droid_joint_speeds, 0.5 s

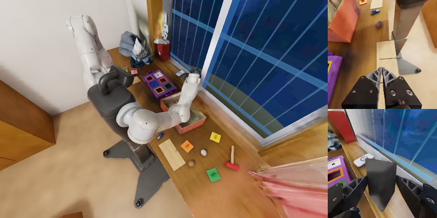R joints -33 -84 53 -48 20 39 20, 691 16 153, 64 50 -58, 62 -79 0, 64. L joints -68 -56 136 -136 -22 -30 3, 158 271 113, 2 -48 -88, -97 21 -14, 0. Camera -110 -435 913, 41 40 -82, 70 -71 0

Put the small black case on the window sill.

[0.01, -0.06, -0.03, 0.21, -0.02, -0.17, 0.01, 0.71, 0.00, 0.00, 0.00, 0.00, 0.00, 0.00, 0.00, 1.00]
